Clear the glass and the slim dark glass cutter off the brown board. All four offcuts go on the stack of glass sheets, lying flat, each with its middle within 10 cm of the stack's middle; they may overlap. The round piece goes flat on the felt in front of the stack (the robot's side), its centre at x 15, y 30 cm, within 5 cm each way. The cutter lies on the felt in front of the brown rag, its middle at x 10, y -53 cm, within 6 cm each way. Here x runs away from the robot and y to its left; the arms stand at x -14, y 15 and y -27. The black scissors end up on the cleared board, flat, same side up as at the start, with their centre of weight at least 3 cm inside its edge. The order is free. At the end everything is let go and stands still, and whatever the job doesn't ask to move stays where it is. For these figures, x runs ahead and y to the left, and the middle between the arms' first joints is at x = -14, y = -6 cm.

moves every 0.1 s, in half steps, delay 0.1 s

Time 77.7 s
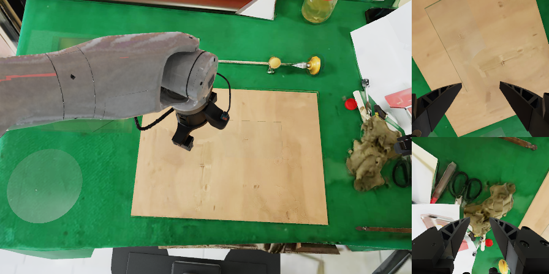C572 R616669295497600507401498484041e571556246 L498675306506600497455500411085e434573269

R586526495489538495500 L588514527507514509500e600550497
R544546500498508496500 L545538508504506503500e546552500
R512532498 L514532496
R504510499 L507510495
L504500501
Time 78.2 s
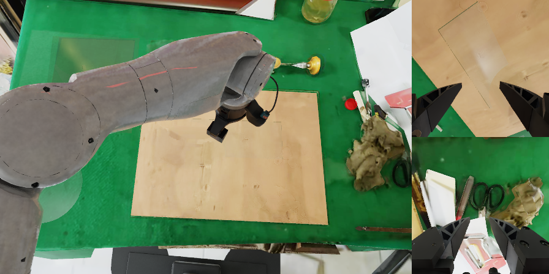C572 R631675293500600499400500507041e579570249 L513679311500600501448500415085e454581270

L504498501
L504500499
L504500498
L504500498
L504498499
L504498499
L504500498
L504500498
L504498499
L504498499
R498524498 L509524493
R494548497 L517550488
R491558493 L512548486
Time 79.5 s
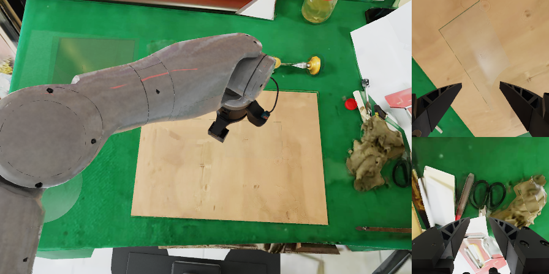C572 R631678294501600500400501507041e579571250 L514682312500600501448501415085e454583270

R493556493500498502500 L503532492
R497542494 L500518500
R499530494 L500516500
R500514500 L502508500
R500506498 L502504500
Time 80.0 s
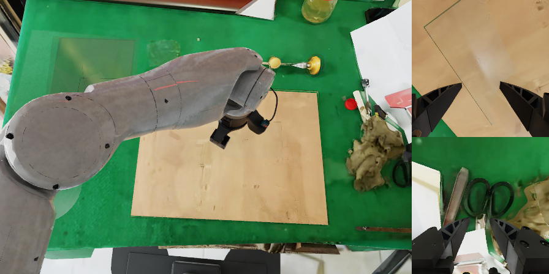C572 R630688293500600500400500506041e580577251 L515688310500600501448501415085e456587270

L502504500
L502504500
L502504498
L502504498
L502504500
L502504500
L502504498
L502504498
L502504500
L502504500
L502504498
R500500500500500500460 L502502498498502500460
R500500500500500500460 L502502498498502500460
R500500500500500500475 L500502500500500500460
